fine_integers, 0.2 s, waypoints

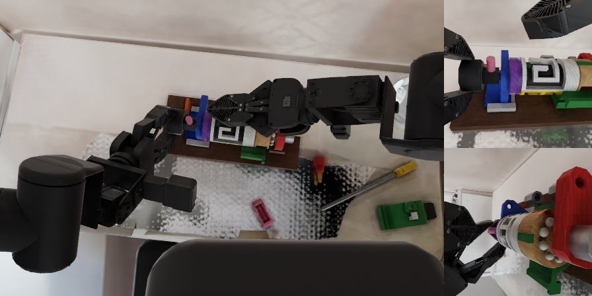R 341 64 139, 2 86 -51, -100 2 -1, 0. L 338 151 68, 68 -28 -68, -71 1 -71, 44. Camera 135 36 855, 21 2 -98, 9 -100 0
34138,6379,13875,-15711,15993,8867,0,33838,15144,6758,-17114,19523,-10199,4371

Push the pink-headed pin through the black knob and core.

34142,6377,13857,-15711,16003,8871,0,34009,16374,6666,-17087,19444,-10051,0
